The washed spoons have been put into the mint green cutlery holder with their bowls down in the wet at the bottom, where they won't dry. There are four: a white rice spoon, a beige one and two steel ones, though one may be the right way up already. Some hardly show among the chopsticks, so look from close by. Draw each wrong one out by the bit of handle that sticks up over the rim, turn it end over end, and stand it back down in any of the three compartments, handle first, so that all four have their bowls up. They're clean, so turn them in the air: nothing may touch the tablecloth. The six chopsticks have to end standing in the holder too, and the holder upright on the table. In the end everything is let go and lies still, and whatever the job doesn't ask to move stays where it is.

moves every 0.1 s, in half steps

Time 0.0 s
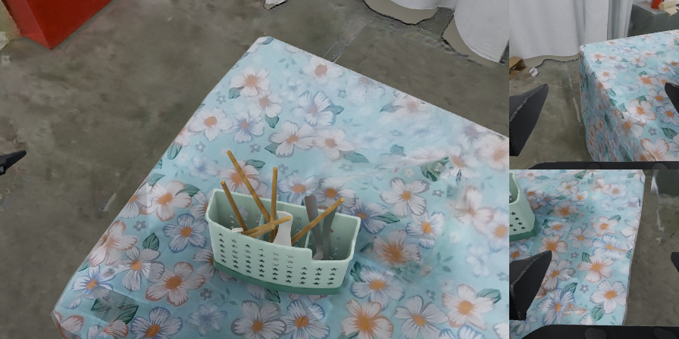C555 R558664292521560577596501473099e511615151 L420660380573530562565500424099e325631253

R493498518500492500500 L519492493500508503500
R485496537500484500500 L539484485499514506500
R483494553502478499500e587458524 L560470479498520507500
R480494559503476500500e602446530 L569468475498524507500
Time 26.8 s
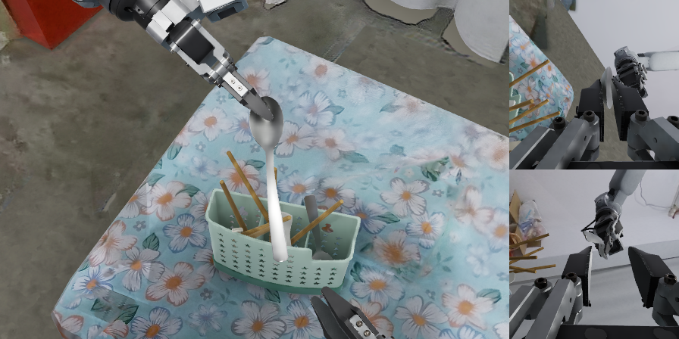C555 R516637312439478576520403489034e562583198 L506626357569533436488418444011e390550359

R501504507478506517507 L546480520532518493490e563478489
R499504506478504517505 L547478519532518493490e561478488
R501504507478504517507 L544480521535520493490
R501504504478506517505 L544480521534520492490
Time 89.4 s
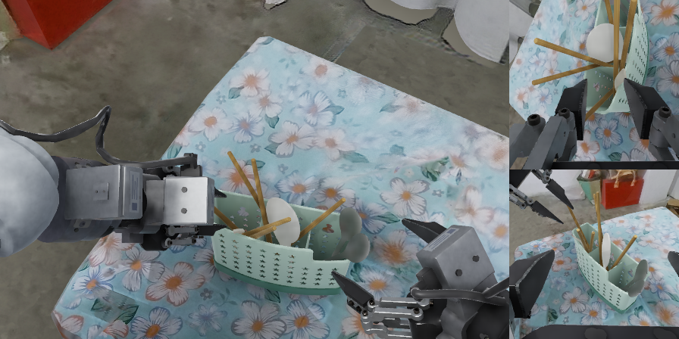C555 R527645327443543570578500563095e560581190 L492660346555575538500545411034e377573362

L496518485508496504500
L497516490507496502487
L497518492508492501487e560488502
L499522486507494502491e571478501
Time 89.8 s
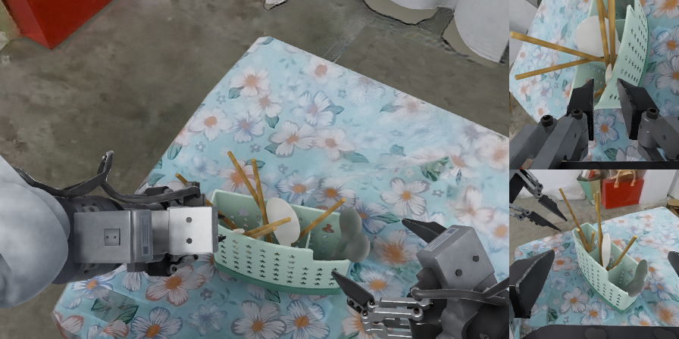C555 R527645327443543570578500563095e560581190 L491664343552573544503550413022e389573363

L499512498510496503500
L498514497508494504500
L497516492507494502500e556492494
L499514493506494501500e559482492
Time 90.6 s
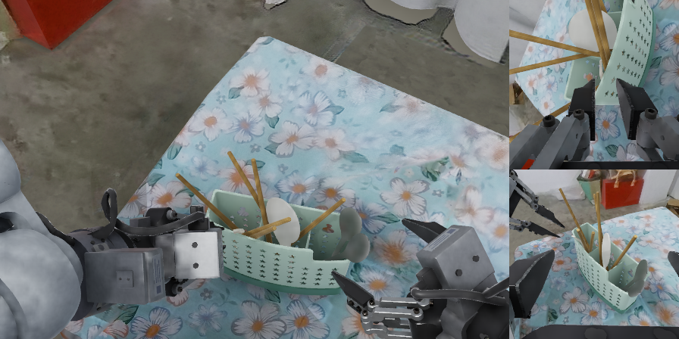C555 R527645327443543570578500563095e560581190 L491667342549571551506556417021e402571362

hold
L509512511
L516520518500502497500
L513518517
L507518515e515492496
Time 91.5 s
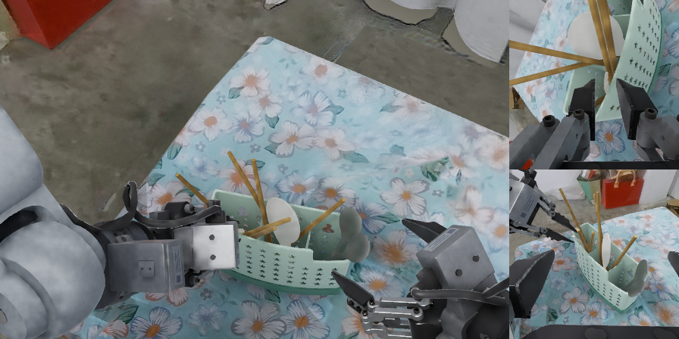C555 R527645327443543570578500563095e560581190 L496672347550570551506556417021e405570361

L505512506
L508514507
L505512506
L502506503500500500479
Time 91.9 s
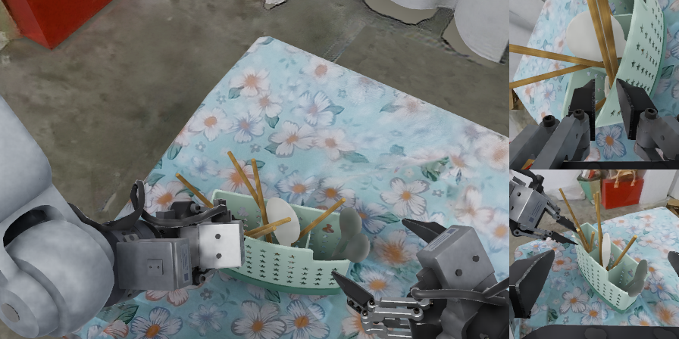C555 R527645327443543570578500563095e560581190 L497673348550570551506556417017e406571361

L500504500500500500479
L499504498500500500488
hold
hold
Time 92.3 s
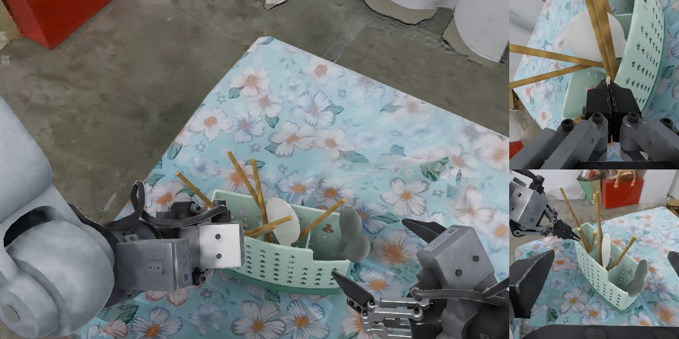C555 R527645327443543570578500563095e560581190 L497674348550570551506556417003e406571361

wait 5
L499498498497508502498
L497498500498516504498
L492494503496526505498
L492490503495534506498
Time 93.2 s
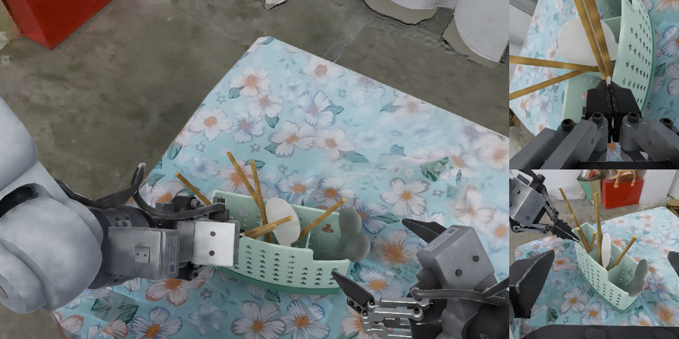C555 R527645327443543570578500563095e560581190 L497674347555572541492554416003e401565361

L492486506496536508498
L493484508496536508498
L495484509495536506498
L497484515496534505498
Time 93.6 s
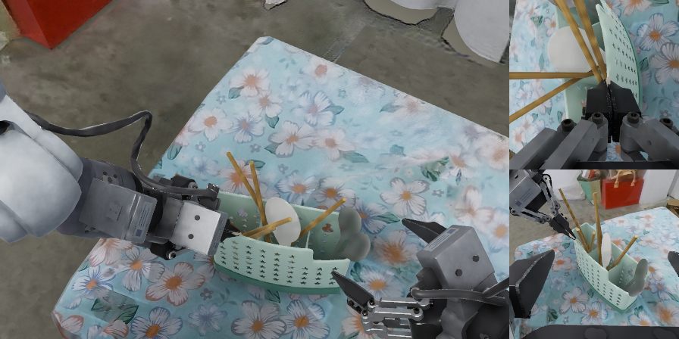C555 R527645327443543570578500563095e560581190 L495672345560577521466548420003e393552360

L495480516496532505498
L496474518496530505498
L500452523494520502498
L500434523493512501498e445466487
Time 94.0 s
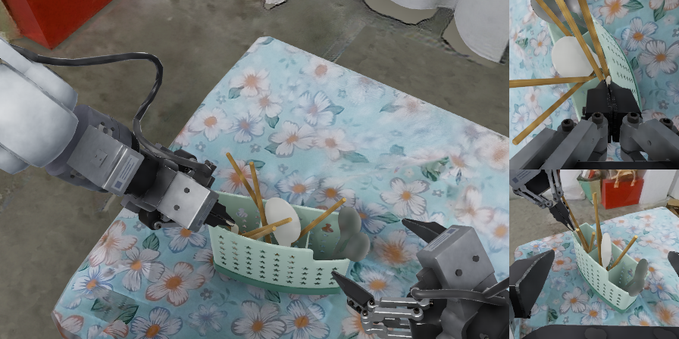C555 R527645327443543570578500563095e560581190 L494667347559580505449542425003e387543357

L502422522493504498498e436472486
L502418519492500496498
L505418514492498493498
L507418512494496492498
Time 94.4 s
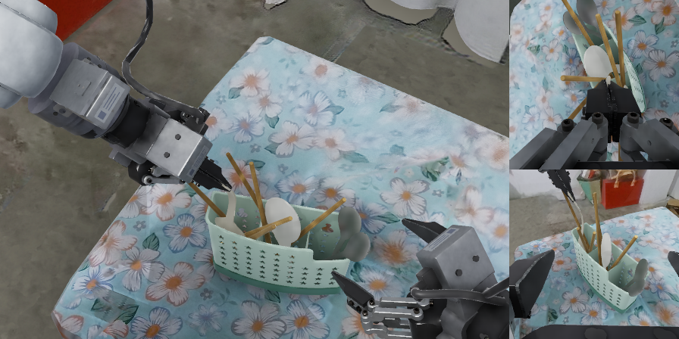C555 R527645327443543570578500563095e560581190 L493652350561579500449538423003e376538354

L506420508494496492498
L505418506493496491498e441496485
L502418506493496491498e436504486
L499418506493496491498
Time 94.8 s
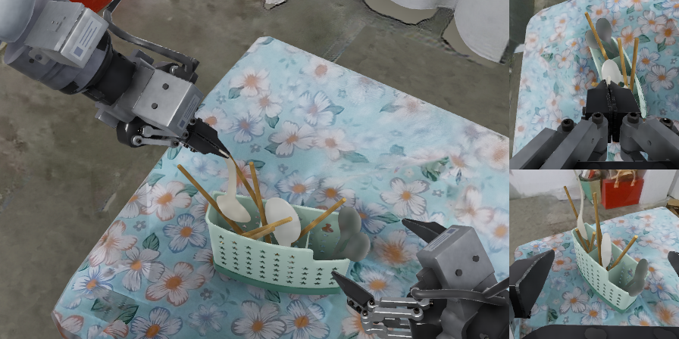C555 R527645327443543570578500563095e560581190 L493637351565576497454536419003e365536351

L501432504495498494498
R497496500501500502500 L498432507495498494498
R497494500502500506500 L496426508494498492498
R497494500501500507500 L497416515493496491498e448510485
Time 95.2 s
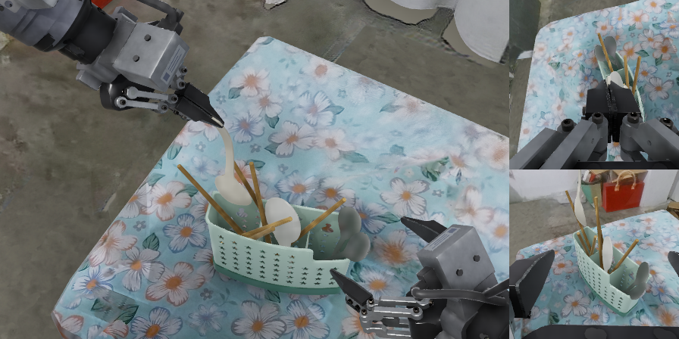C555 R527644327442541571578501563095e560581190 L492624352568573494456533417003e358535347

L499442511495498494498e465514491
R498492501502500509493 L500442513493496491498
R496484501503500518493 L495432509485496487498
R498492501501500512494 L498444514491496489498
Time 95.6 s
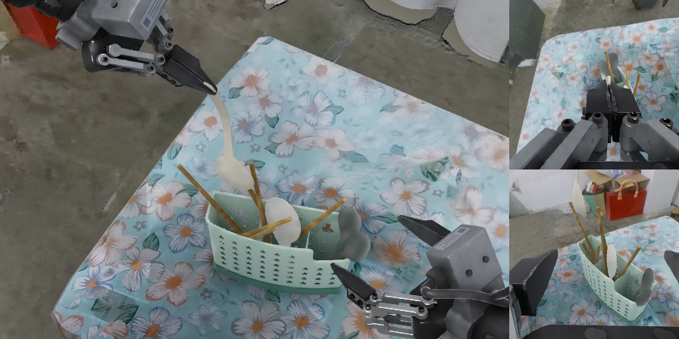C555 R526642327440536571578507563089e560582190 L491613353572568489460529413003e350539345

R500492500501500512493 L501476512486496485498
R494484499505500516494 L502492503476498478498
R497484500505500519491 L499504508469496476498e471566512
R496484501503498520494 L502506509469496476498e477566513
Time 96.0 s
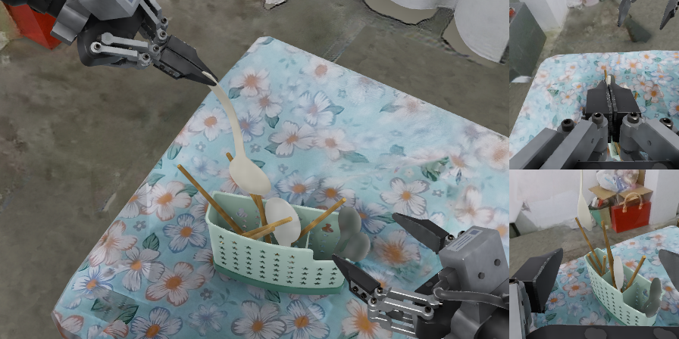C555 R525638326436527572576514563081e560583191 L491611354581554480464519408003e346547346

R498484501503500520491 L503506508469496476498
R497484500503500518494 L502506509470494478498
R496484498503500518491 L502506509470494478498
R496484501503500520494 L501506507470496475498
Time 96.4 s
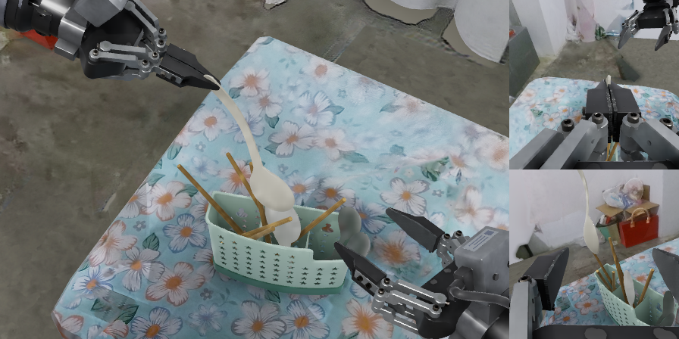C555 R524634326433516572574523564071e560584192 L491613355590534472469503405003e344557349

R496484501503500520491 L500508510470496475498
R496484501505500519494 L500508510470496478498
R496484501505498519491 L500508510470496478498e503556510
R497486500502498519493 L502508509470496478498e506558511
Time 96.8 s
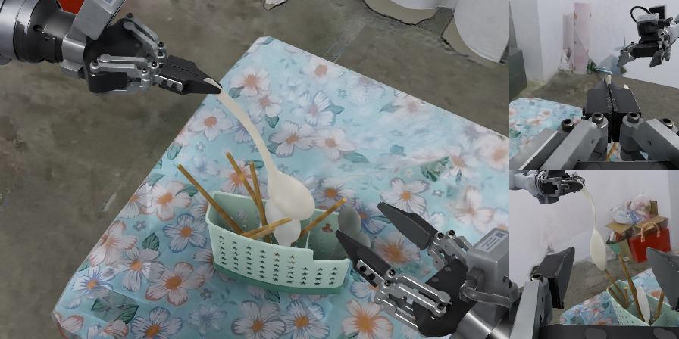C555 R523630326431504572569531565062e561586193 L491614356594512468470487406003e346566351

R497484500502500519491 L500508510469494476498
R497482500505500519494 L502508509470496475498
R494482499505500519491 L502510506472496476498
R496484501505500519493 L502510509470496478498
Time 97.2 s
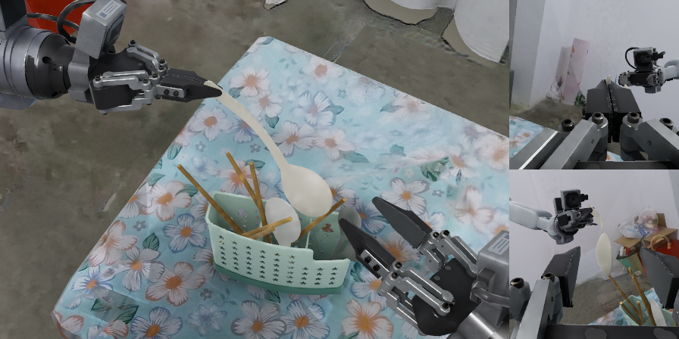C555 R522626326431493572565539566052e561588194 L490616358595488471469471409003e349577354

R496482501505500519491e495522504 L501508507470496478498e513574500
R496484501503500520494 L501510507470496478498e509582495
R497482500503500520491 L500508510469496476498
R496482501505498519494 L503508508470496475498
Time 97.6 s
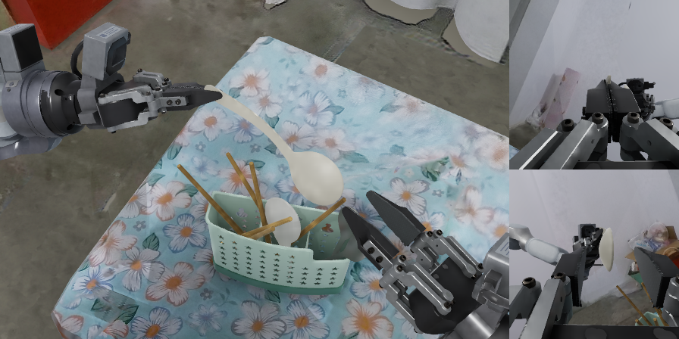C555 R522622326433481571559545567042e560591195 L490618359591466478464457417003e352592353

R496484501503498518491 L503508508473496478498
R498486501502500516494 L501508507475496481498e509574483
R497490500501500512500 L501504507483496485498e501564479
R494490499503500513493 L499504506486498488498
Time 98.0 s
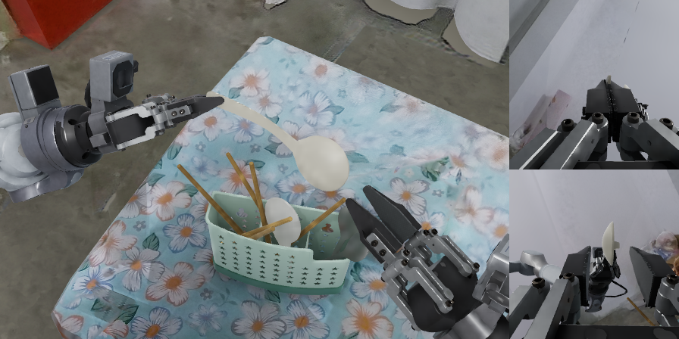C555 R521619326435473571554550568034e560593196 L490621359587452487460449424003e355604351

R494486499504500515494 L501498507487498490498
R494488499503498513500 L501500507491498492498
R496492501502500506500 L501498504e497520490
L501496504e494512492
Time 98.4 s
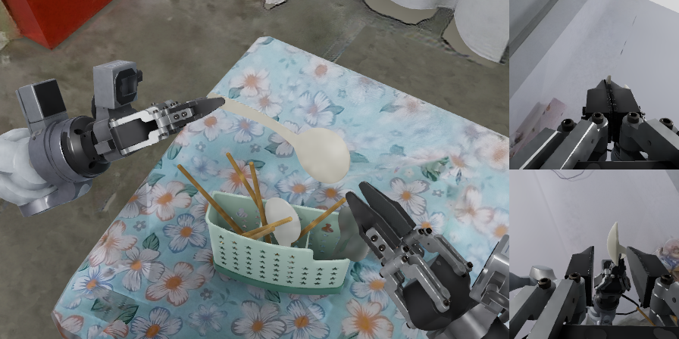C555 R520617326437468570550552569030e560595196 L490621360585448490458447426003e356609349

L499494506
L499496506
L498496504
L498496504
L500496503
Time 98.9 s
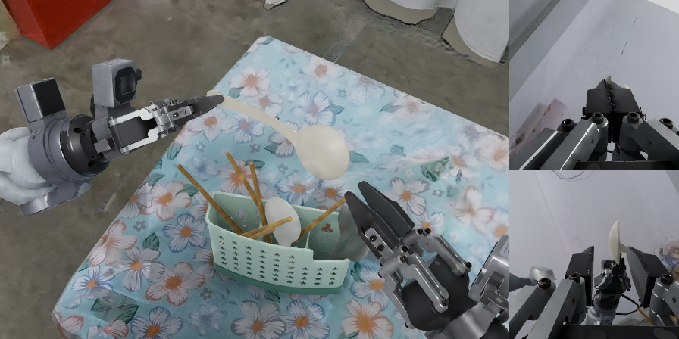C555 R520617326437467571550552569030e560595197 L490621360585447490459447426003e356609349

hold
hold
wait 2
R493500513504498505500
R485502527508496507500
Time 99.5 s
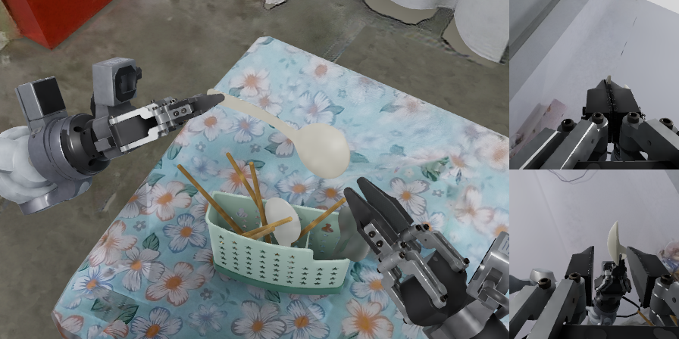C555 R519617328437465569549552570030e560596198 L490621360585447490459447426003e356609349

R487504523506498505500
R492498516
R491494515
R485492514
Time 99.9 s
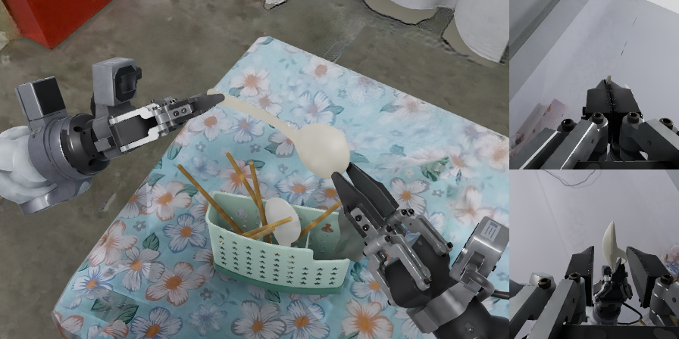C555 R517617331438463569548552571030e560599202 L490621360585447490459447426003e356609349

R487492513
R489494511
R487492510
R487492510
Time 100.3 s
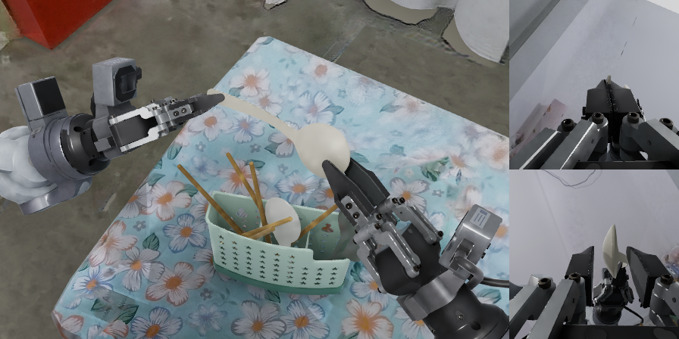C555 R515616333438463569548552571030e560600203 L490621360585447490459447426003e356609349

R489492509
R494496505501498502471
R496498501500498500471
R500500500500500500481
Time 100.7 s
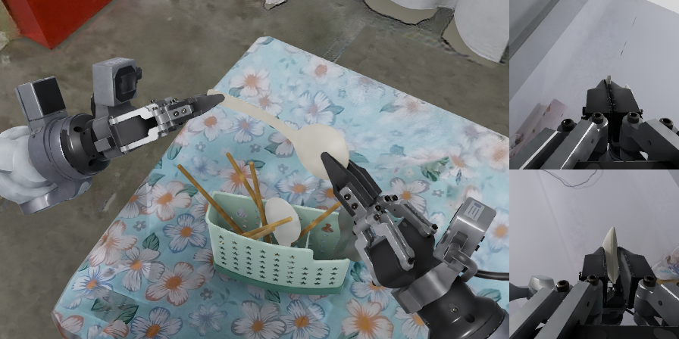C555 R514615334438462569547552571013e560600204 L490621360584447490458447426003e356609349

R499500498500500500488
R499500498500500500488
R499500498500498500488
hold
hold
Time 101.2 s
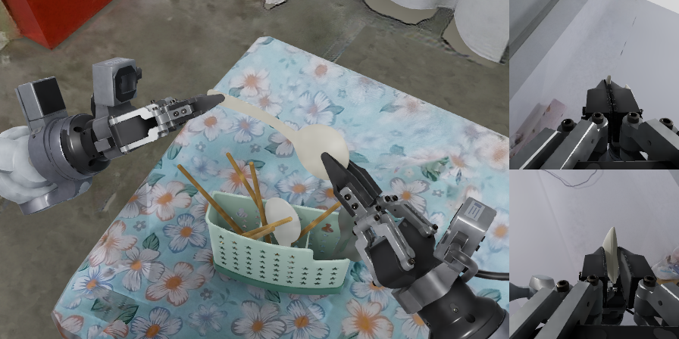C555 R514615334438462568547552571013e560600204 L490621360584447490458447426003e356609349

hold
hold
L500500500500500500516
L500500500500500500516
L500500500500500500513
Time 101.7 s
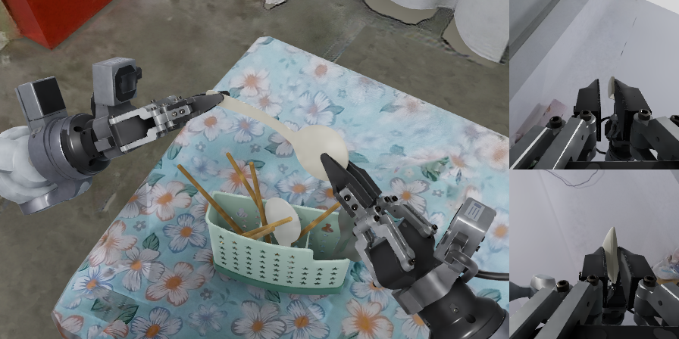C555 R514615334437462568547552572013e560600204 L490621360584447490458447426016e356609349

hold
hold
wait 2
L480514500
L460526503
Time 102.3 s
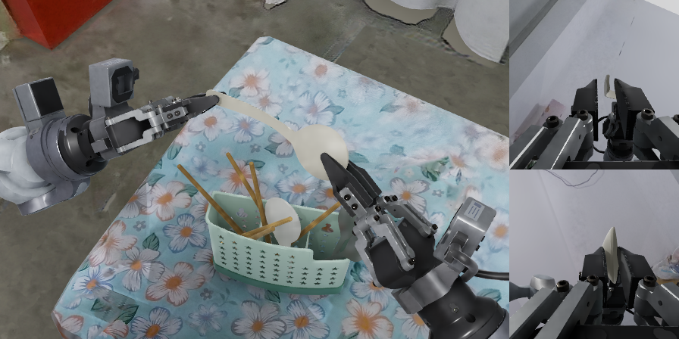C555 R514615334437462568547552572013e560600204 L488622360584447490458448426017e355610348

R497502502498500497490 L443540508501500504508
R495504504497500492490 L439542506501500504508e457514470
R495502504497498492490 L448538505501500504506e460520468
R489508509489496483490 L464528505507498509508
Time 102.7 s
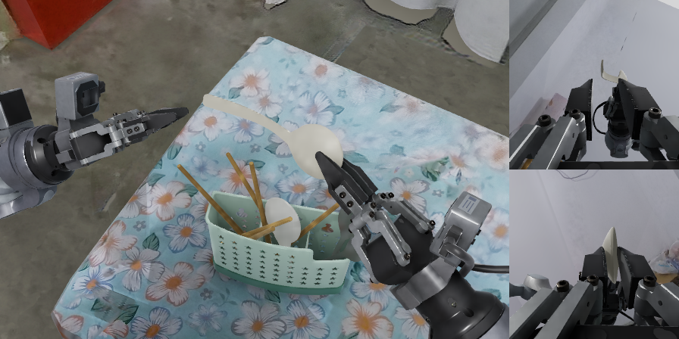C555 R513617335435468569549551570013e560598204 L478629361586450489460447425026e347611344

R479516516482494473490 L474516502514498515507
R476510518481492469490 L483506501519500518511
R472510516481492469490 L492502493520502520508
R475510517483492468490 L496498495520500520511e464470490
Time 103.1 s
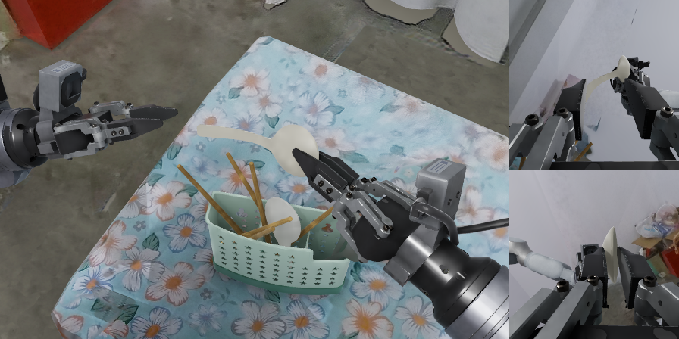C555 R508621339427494568557550566013e562593204 L475631361592465483467453418037e341604343

R472512516481490469490 L495500494519500521508e463474485
R473512518481492469490 L494498495517500519512
R471512518481492469490 L495496494520502520508
R469510519481490469490e505496529 L497496492520502520512
